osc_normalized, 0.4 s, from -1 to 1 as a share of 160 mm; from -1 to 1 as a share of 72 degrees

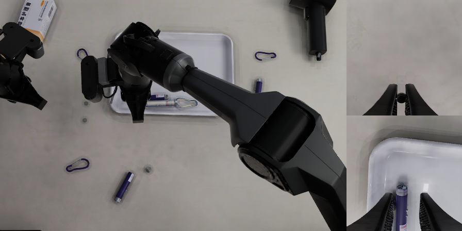R 323 79 53, 7 7 -99, 99 10 8, 23. L 314 295 66, 11 -9 -99, -55 -84 1, 7. Camera -6 11 856, 33 -1 -94, 1 -100 1

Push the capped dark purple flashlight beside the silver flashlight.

[0.004, -0.004, -0.149, -0.024, 0.021, -0.006, 0.54, 0.000, 0.000, 0.000, 0.000, 0.000, 0.000, 0.95]
